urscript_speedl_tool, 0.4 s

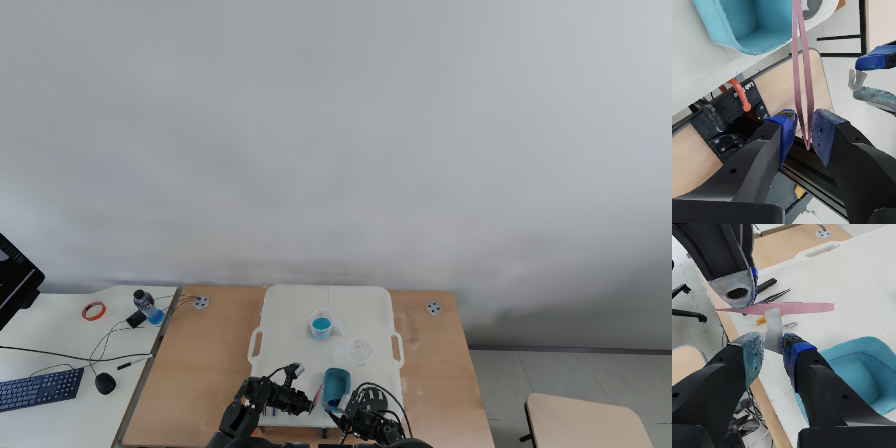R 12 1059 285, -82 37 45, 49 2 87, 11. L -41 1069 286, 71 70 0, 66 -66 -36, 10. Camera 1238, 2 72 70, 100 -3 0

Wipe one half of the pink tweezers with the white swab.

speedl(in_tool([-0.011, -0.001, 0.024, 0.00, -0.01, 0.00]), a=5) # right
rq_move(255) # right
speedl(in_tool([0.000, 0.000, 0.000, 0.00, 0.00, 0.00]), a=5) # left
rq_move(255) # left
